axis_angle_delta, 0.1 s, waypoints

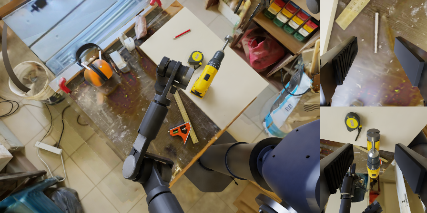R 451 -316 306, -14 50 -86, -97 -26 1, 54. L 486 66 86, 0 -1 -100, -38 93 -1, 48. Camera 311 254 1087, 14 -13 -98, -70 -71 0

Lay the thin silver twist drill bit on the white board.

right position: 0.0 0.1 0.0; rotation: 0.15 0.06 -0.99 0.4; gripper: 5.6
left position: 0.1 0.3 -0.4; rotation: 0.79 0.41 -0.46 0.4; gripper: 5.0
